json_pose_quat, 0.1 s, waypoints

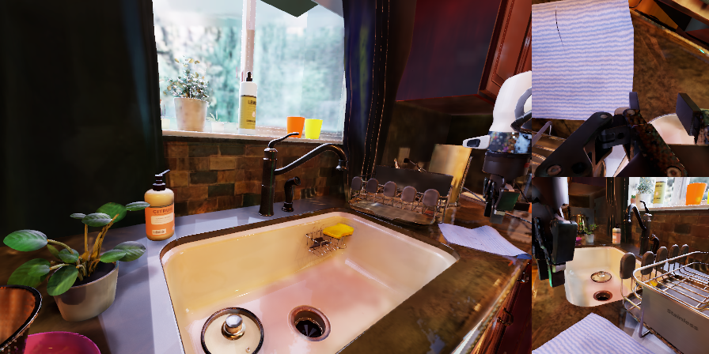R 232 -192 109, -2 -10 -99, -43 90 -8, 41. Camera 119 609 281, 82 -54 -20, -54 -84 7
{"arm": {"position": [0.232, -0.192, 0.109], "rotation": [0.023, 0.221, -0.974, 0.045], "gripper": 0.041}}

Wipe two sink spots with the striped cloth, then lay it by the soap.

{"arm": {"position": [0.224, -0.211, 0.084], "rotation": [0.018, 0.228, -0.972, 0.048]}}
